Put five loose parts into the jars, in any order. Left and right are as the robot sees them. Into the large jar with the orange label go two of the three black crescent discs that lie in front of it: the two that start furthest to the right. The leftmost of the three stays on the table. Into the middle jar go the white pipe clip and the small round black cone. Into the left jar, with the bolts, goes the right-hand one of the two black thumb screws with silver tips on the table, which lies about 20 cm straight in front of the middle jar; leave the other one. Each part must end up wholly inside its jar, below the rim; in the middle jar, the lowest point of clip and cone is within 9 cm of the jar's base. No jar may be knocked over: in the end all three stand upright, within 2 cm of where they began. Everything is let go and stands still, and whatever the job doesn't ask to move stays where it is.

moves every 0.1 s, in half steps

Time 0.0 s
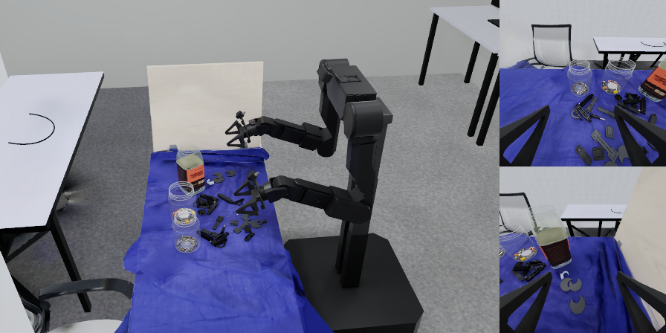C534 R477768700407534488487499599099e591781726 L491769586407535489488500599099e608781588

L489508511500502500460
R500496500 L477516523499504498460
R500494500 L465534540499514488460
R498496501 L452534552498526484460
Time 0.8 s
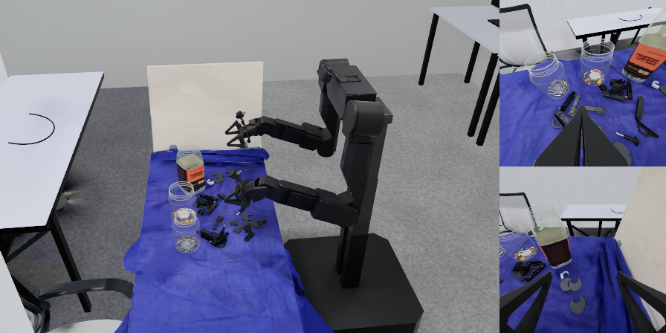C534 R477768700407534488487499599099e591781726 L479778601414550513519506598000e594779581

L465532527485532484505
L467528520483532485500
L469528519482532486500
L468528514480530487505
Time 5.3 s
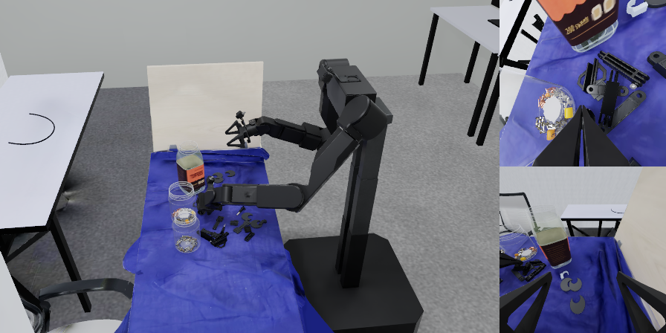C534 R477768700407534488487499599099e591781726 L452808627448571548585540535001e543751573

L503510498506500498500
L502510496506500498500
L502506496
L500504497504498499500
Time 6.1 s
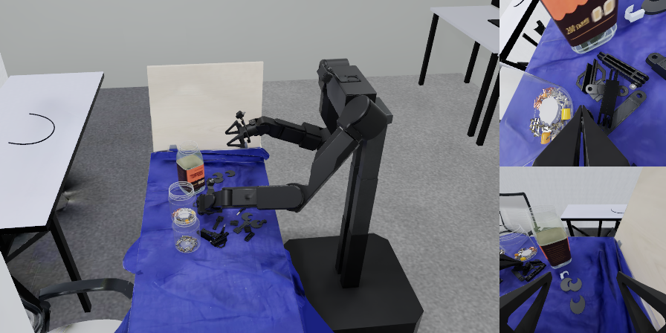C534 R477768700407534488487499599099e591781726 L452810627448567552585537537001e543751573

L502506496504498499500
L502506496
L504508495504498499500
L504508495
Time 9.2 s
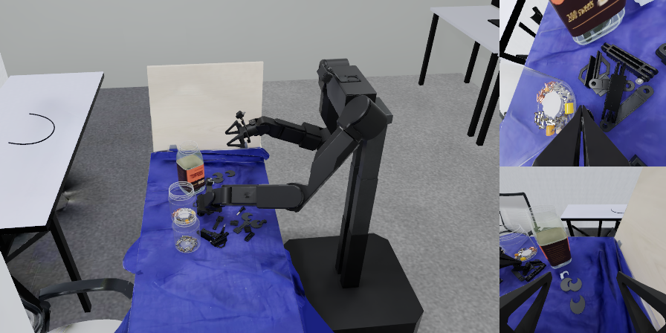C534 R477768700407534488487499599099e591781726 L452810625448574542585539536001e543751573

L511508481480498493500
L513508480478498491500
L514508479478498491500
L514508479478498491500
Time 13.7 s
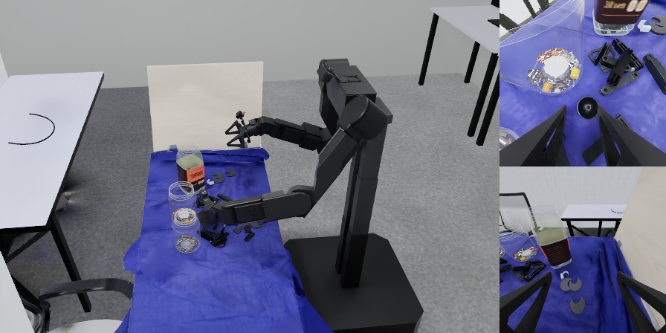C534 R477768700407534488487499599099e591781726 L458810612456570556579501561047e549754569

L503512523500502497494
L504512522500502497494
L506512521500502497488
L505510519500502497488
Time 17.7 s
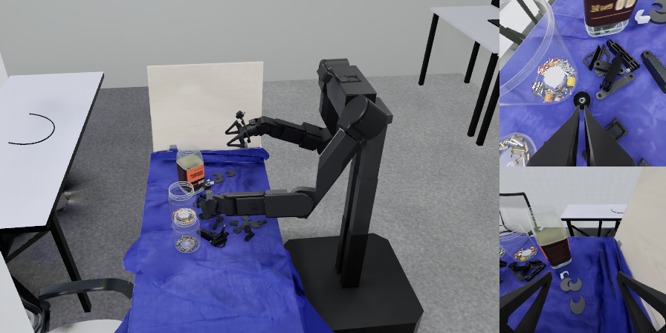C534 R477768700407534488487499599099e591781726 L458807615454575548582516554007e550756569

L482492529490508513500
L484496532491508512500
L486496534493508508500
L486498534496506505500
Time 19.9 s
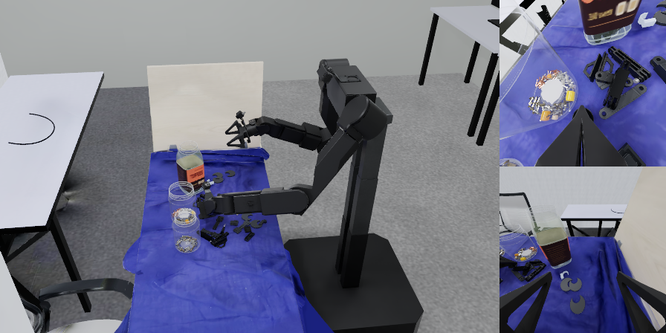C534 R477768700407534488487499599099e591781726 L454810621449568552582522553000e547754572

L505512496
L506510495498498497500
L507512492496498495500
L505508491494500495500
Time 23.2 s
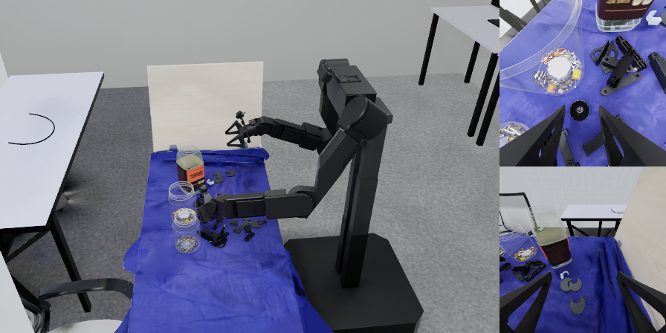C534 R477768700407534488487499599099e591781726 L458808612456577546578507563052e551757570

hold
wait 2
L498504501506498501500
L494508502510498503500
L496516498510496503500
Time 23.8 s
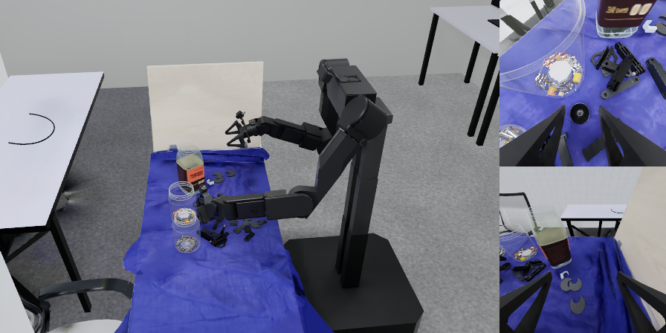C534 R477768700407534488487499599099e591781726 L457807613453573551577505564052e551757570

L496520495508496501500
L498518497508496501500
L501522494506496501500
L499518496506496501500
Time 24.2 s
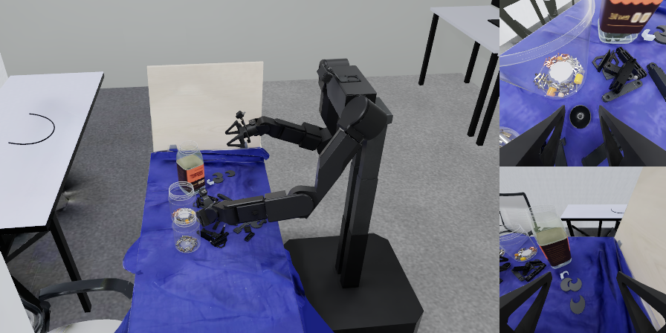C534 R477768700407534488487499599099e591781726 L456809613450567555575502566052e551757570

L502520496504498499500
L502520496504498499500
L502518496504498499500
L500514497503498500500
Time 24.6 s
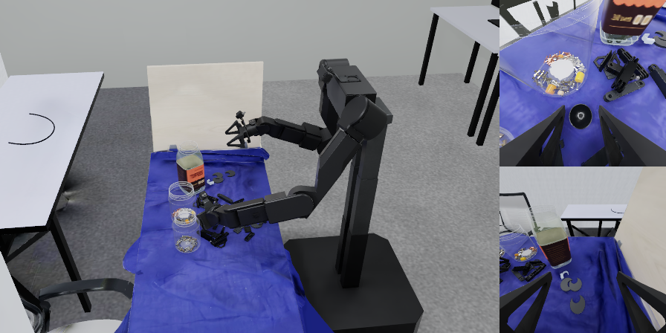C534 R477768700407534488487499599099e591781726 L456811612448563558574498568052e551757570

L500514497503498500500
L502510499
L503510498
L501506502
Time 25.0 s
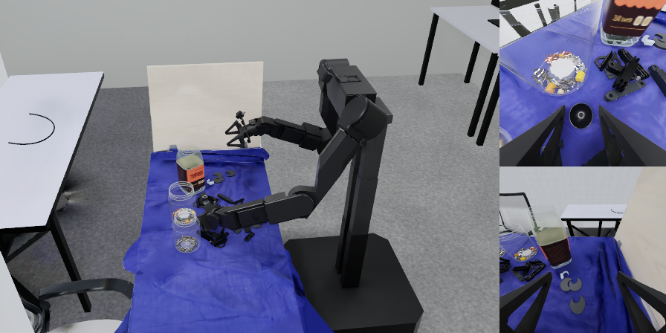C534 R477768700407534488487499599099e591781726 L456812612448562559573497568052e551757570

L500506500
L501506502
L501504502
hold
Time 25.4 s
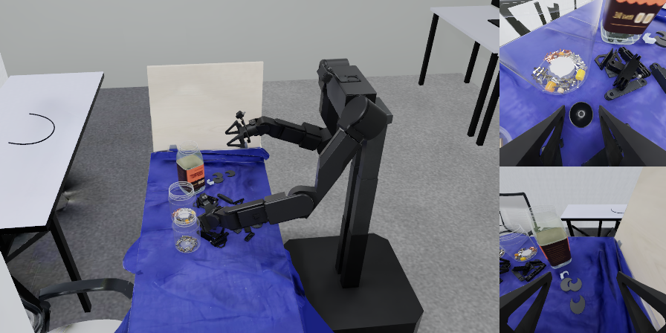C534 R477768700407534488487499599099e591781726 L456812612448562558573498568052e551757570

hold
L498502501499500498494
L500500500499500498494
L500500500500500500488
L501500502500502500488
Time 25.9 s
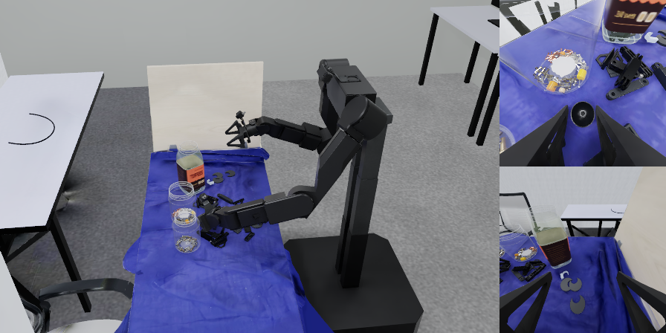C534 R477768700407534488487499599099e591781726 L456812611448563558573498568039e551757570

L503502500500502500488
L500500500500500500488
L500500500500500500488
L500500500500500500488
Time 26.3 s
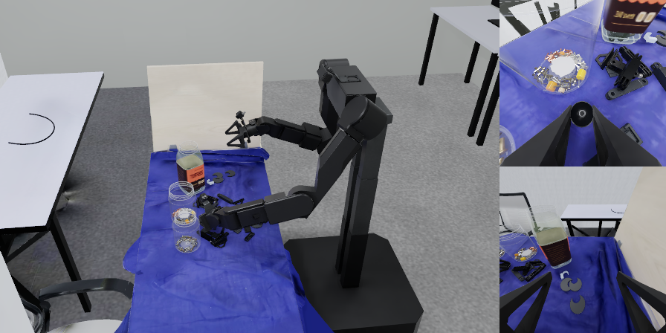C534 R477768700407534488487499599099e591781726 L456812611448563558573498568031e551757570

L500500500500500500494
L498500501500500500494
L500492500500500500494
L502486499500500500504
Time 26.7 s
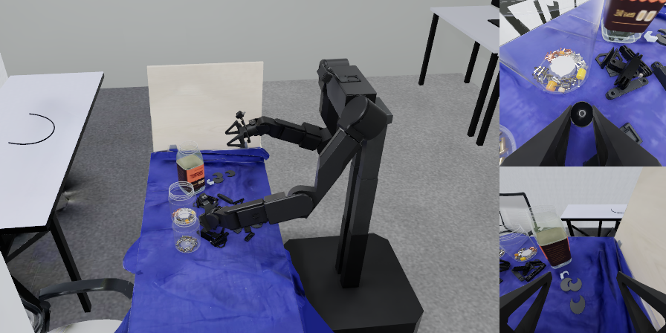C534 R477768700407534488487499599099e591781726 L456812611449564557573498568031e551757570

L505466496
L506448498
L502434493503500508500
L497428487502500509500
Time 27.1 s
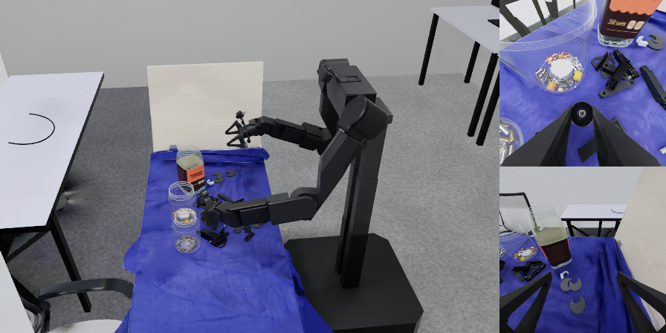C534 R477768700407534488487499599099e591781726 L459806611450565557573496568031e554759569

L495448491502500509500
L495470496503500508500
L499488498
L500490497
L500490497
L499490496
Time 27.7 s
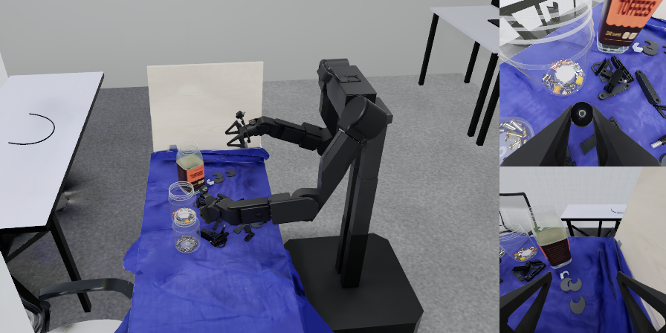C534 R477768700407534488487499599099e591781726 L458802611449564558574497568031e555759568

L499490496
L498492497
L497494500
L500498500
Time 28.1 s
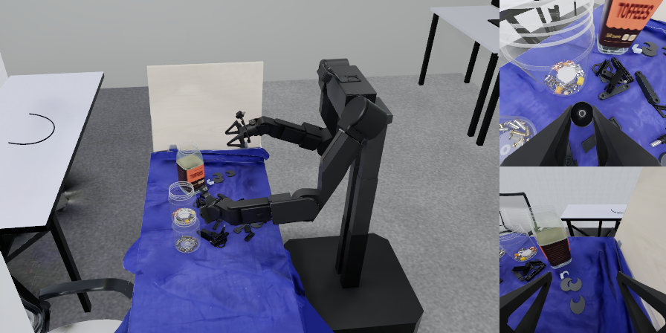C534 R477768700407534488487499599099e591781726 L458801610448563558574498568031e556759568

hold
L503478500497498500500
L506460498496498498500
L501418504489496496500
L496390505483494491500
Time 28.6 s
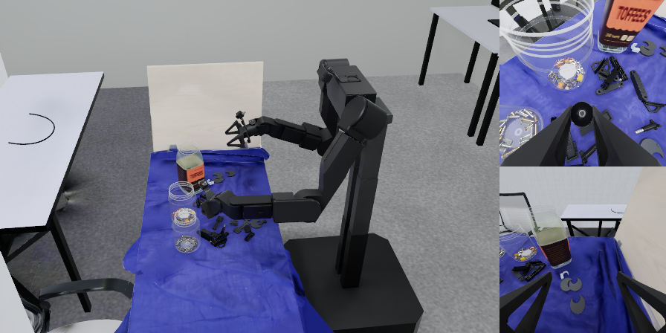C534 R477768700407534488487499599099e591781726 L460796608452570553571496570031e557761568

L476366524480494493500
L462368539477494490500
L431380558481498492500
L413400557480498493500
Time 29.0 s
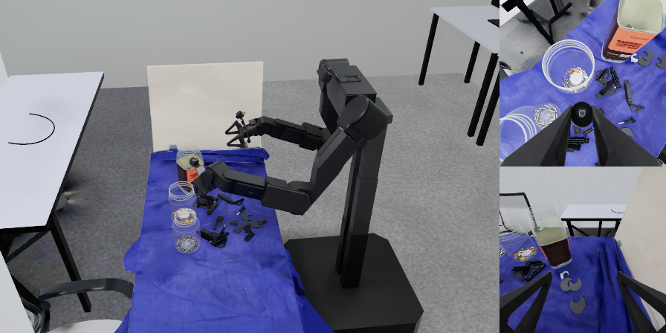C534 R477768700407534488487499599099e591781726 L453772611457583535566502575031e546754573

L423460547482496486500
L441504541488498484500e428430531
L456526529488498484500e446440522
L467526520487498487500
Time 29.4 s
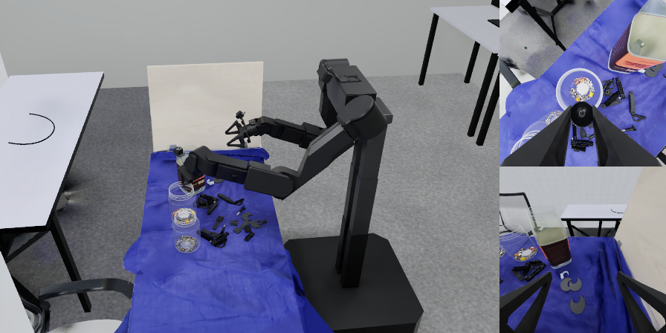C534 R477768700407534488487499599099e591781726 L442768616461588528565504576031e533742578

L471516522491498489500
L478500524495500494500
L481502517495500496500
L485512514495500496500
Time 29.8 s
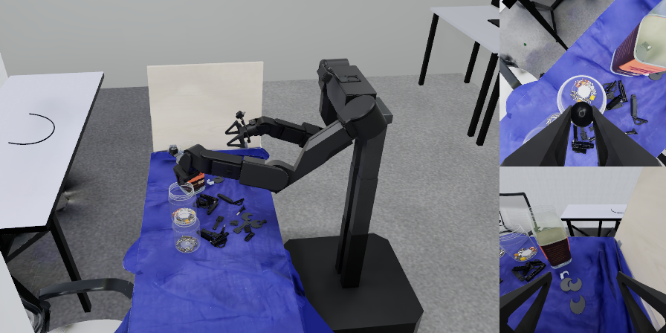C534 R477768700407534488487499599099e591781726 L438769618464590525564505577031e529737581

L487514515495500494500
L485508519494502495500
L483504518495502496500
L485506517495500496500
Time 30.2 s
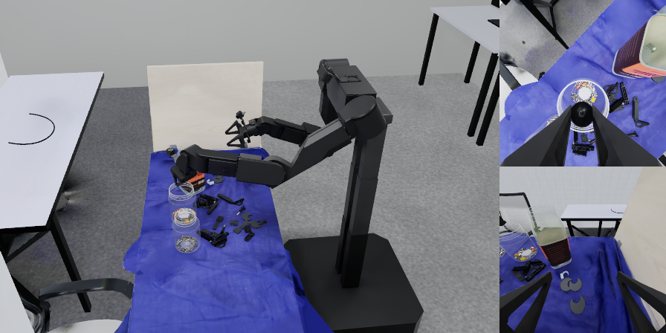C534 R477768700407534488487499599099e591781726 L435771619466591523564504577031e526733583

L490508513495500496500
L495506514
L497502512
L496500511
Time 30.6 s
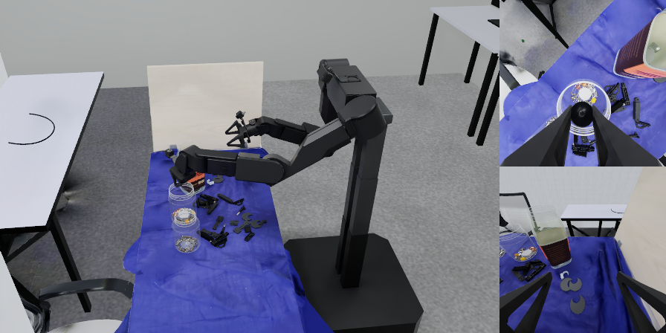C534 R477768700407534488487499599099e591781726 L435773619467592522563504577031e525732584

L497498512
L499496511
L499498506
hold
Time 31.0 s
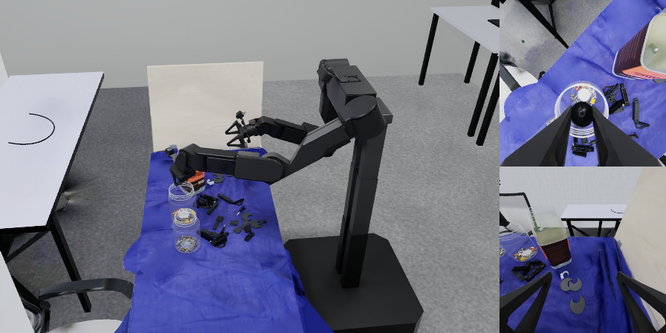C534 R477768700407534488487499599099e591781726 L434772621467592522564505577031e524731585

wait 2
L497512500502498499500
L496524498506496498500
L502534499508498497500
L503538498506498495500
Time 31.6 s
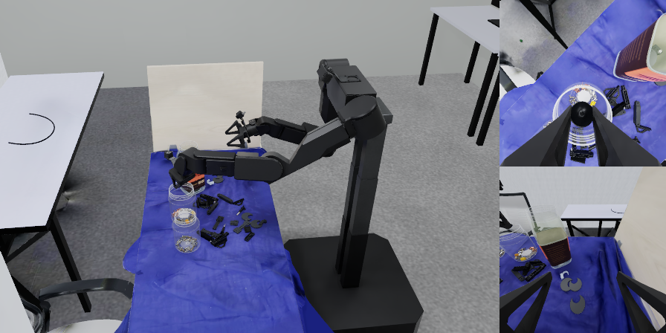C534 R477768700407534488487499599099e591781726 L433776621467591525563502578031e524730586

L503526498504498495518
L504512499502500496518
L500498503500502500512
L497494502
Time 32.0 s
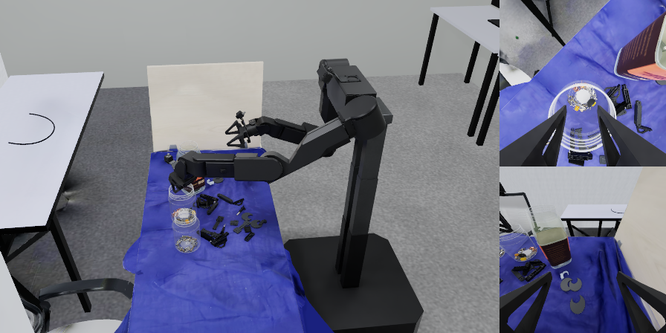C534 R477768700407534488487499599099e591781726 L434779620469592525563500578047e523730586

L500496503
hold
hold
L501484502497500502500
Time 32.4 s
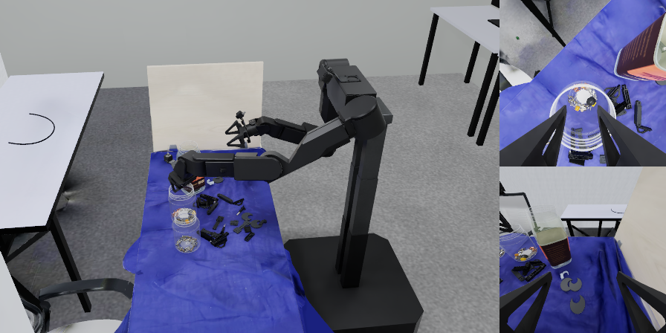C534 R477768700407534488487499599099e591781726 L434778620469592524563501578047e523730586

L501466502492500503500
L509452505496502508500
L525460506499504506500
L552480505503510500495
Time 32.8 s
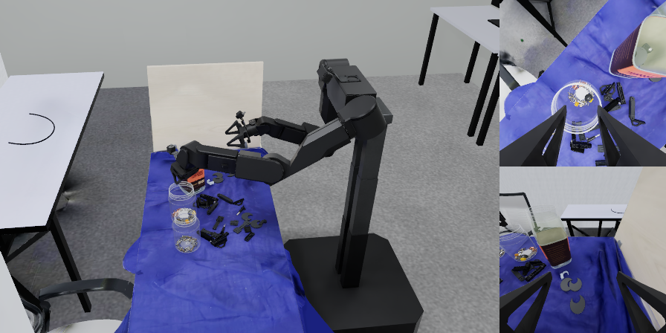C534 R477768700407534488487499599099e591781726 L438771623469593521565504576046e526734585

L568492490502514499495
L566492484501516502500
L567498489498518501500
L568504496497522500500e535522450
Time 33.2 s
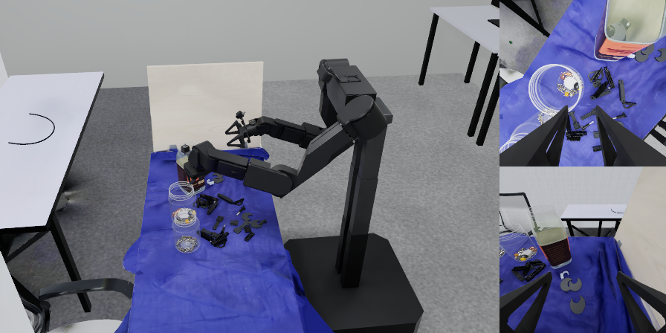C534 R477768700407534488487499599099e591781726 L452771624476593526575501566042e533744581

L570510496499522498500e535514440
L567528479489524499500
L568538493495528496500
L558538503496524495500
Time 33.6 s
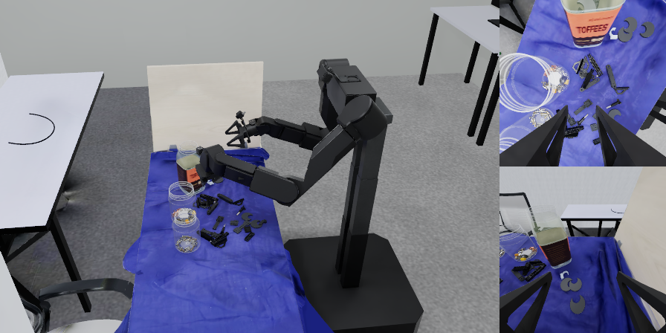C534 R477768700407534488487499599099e591781726 L464776625482595526586502551042e538746574

L554540501494522495500e514490456
L558542496494526495500e511478449
L549542478488524497500
L545530493495520496500
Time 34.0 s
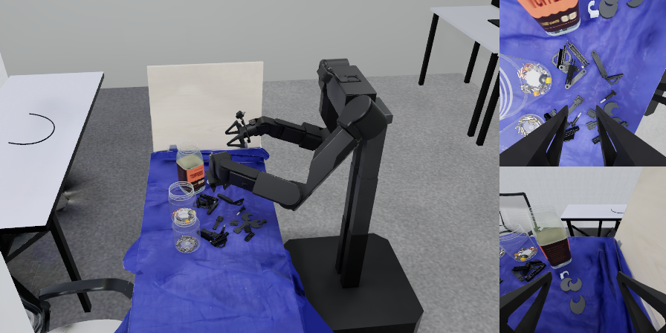C534 R477768700407534488487499599099e591781726 L473784625490596525593500536042e540745568

L556536507495524496500e509490473
L562544505495526496500e509484465
L564546488489522496500
L561538494493520498500
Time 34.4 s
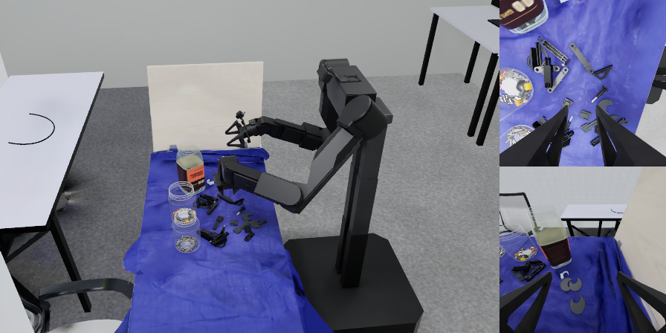C534 R477768700407534488487499599099e591781726 L482790627495597522597500523042e541743565

L566542507496522498500e513496477
L551538501495514496500e503484475
L533534484493510498500
L518526491497506500500
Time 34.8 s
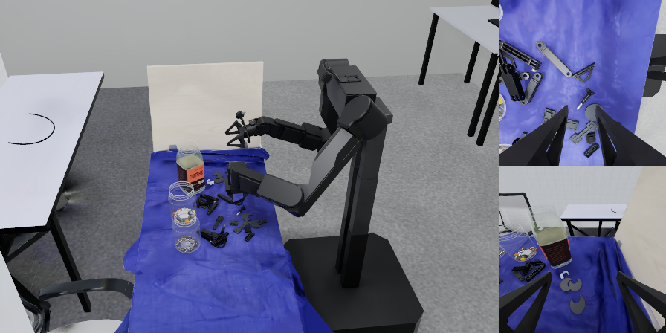C534 R477768700407534488487499599099e591781726 L492799630500598521599498510042e542743563

L520530493496506501500
L519530495e498490491
L519522495e495486491
L512518483495502496500
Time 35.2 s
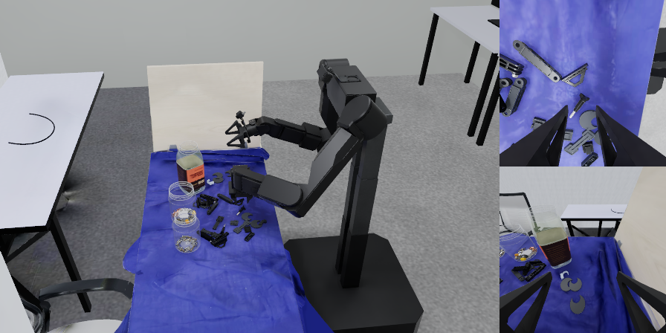C534 R477768700407534488487499599099e591781726 L496805631501598520600497507042e542743563

L495506484
L495510486
L496516485
L499520488
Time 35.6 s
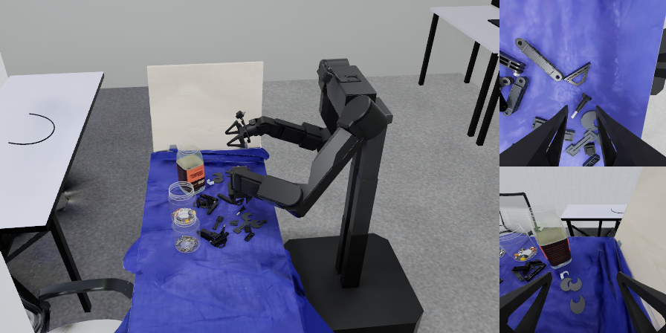C534 R477768700407534488487499599099e591781726 L495805631500598521600498507042e542743563

L501522489
L504516492
L504510495
L502506496
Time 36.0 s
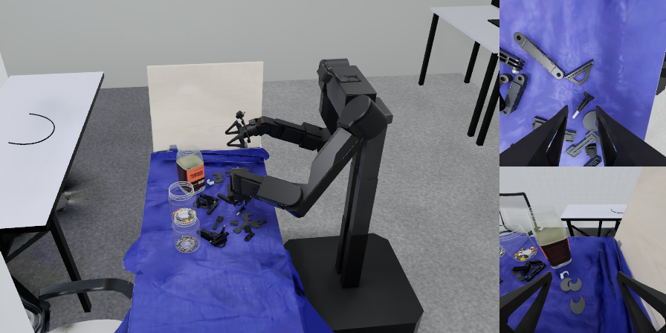C534 R477768700407534488487499599099e591781726 L494807630500598520600498508042e542743563

L502506496
L502506496
L502506496
L502504499
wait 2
L503508500504504499500
L506512501508506497500
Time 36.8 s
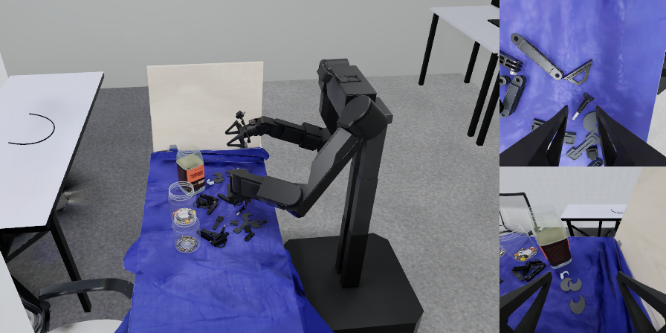C534 R477768700407534488487499599099e591781726 L495808630501598522600498506042e542743563

L505516496508504497500
L502518496508506497500
L504516495508506497500
L501516494507504500500
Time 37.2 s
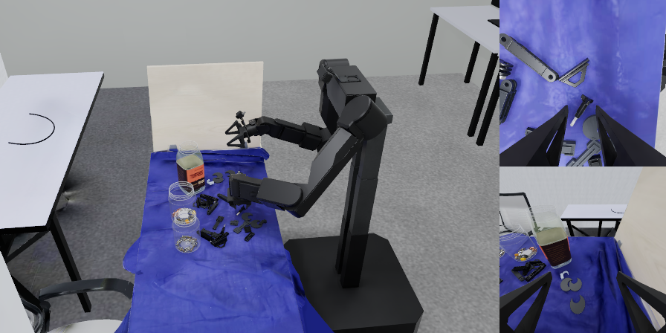C534 R477768700407534488487499599099e591781726 L495811630503596528600497500042e542743563

L500510497506504501500
L502510496506504501500
L502510496506504501500
L502510496504504499500
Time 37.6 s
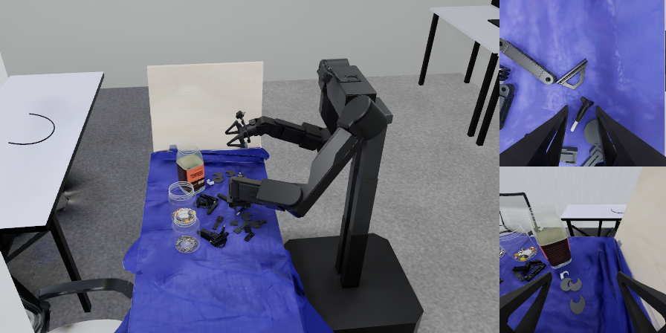C534 R477768700407534488487499599099e591781726 L495812630503595532600498496042e542743563

L502510496503504500500
L500508497503502500500
L502504499503502500494
L502502499502500499494
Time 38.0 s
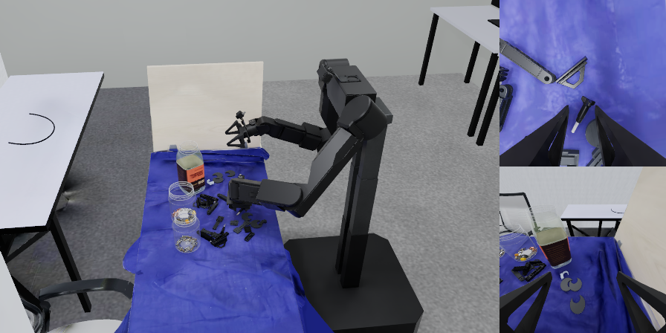C534 R477768700407534488487499599099e591781726 L495813630503594533600499494038e542743563

L504502499502498499488
L504502499502498499488
L504502499500500497488
L504504499500500497488
